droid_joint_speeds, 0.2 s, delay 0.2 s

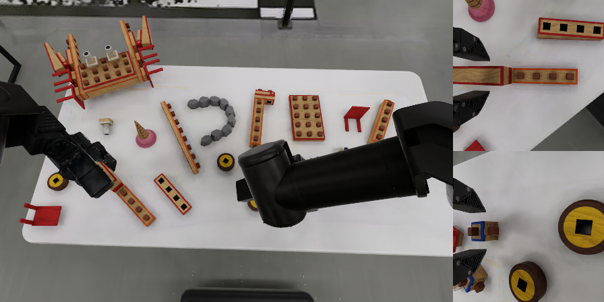R joints -90 -1 124 -92 -47 84 35, 390 -136 41, 7 -50 -86, 99 14 0, 55. L joints 55 123 20 -91 1 -18 -45, 415 407 95, 1 2 -100, -74 67 1, 45. Camera 213 86 740, 39 1 -92, 2 -100 0

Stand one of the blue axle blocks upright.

[0.05, -0.02, 0.03, 0.04, 0.03, -0.04, -0.03, 0.48, 0.00, 0.00, 0.00, 0.00, 0.00, 0.00, 0.00, 0.56]
